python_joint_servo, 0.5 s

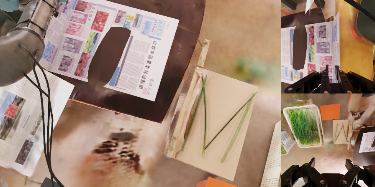R joints 46 -126 111 -95 -69 -42, 380 -329 598, 47 4 -88, -2 100 3, 88. L joints 118 -36 69 -117 -106 20, 627 683 128, 5 -29 -96, -16 94 -29, 22. Camera 163 53 1363, 25 13 -96, 46 -89 0
right.servo_j([0.795, -2.196, 1.944, -1.660, -1.209, -0.729])
right.gripper.move(0.088)
left.servo_j([2.064, -0.620, 1.199, -2.047, -1.852, 0.346])
left.gripper.move(0.022)

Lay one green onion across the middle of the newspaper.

left.servo_j([2.063, -0.626, 1.196, -2.044, -1.851, 0.346])
